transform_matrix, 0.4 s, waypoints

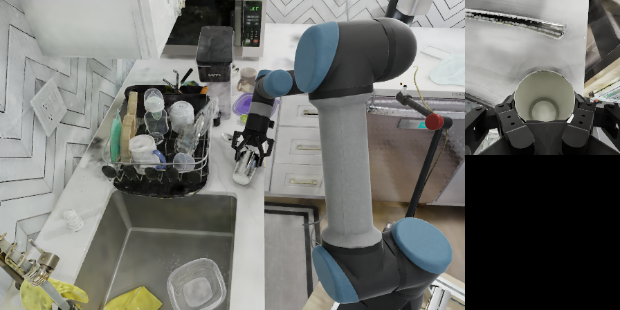R 524 -89 35, -27 65 -71, -92 -39 0, 62. Camera 48 516 814, 48 -53 -70, -74 -67 0
matrix: 0.278 -0.922 -0.271 0.524 -0.655 -0.388 0.648 -0.089 -0.702 -0.003 -0.712 0.035; gripper: 0.062

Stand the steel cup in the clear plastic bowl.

matrix: 0.294 -0.925 -0.239 0.513 -0.725 -0.379 0.576 -0.073 -0.623 0.004 -0.782 0.096; gripper: 0.023
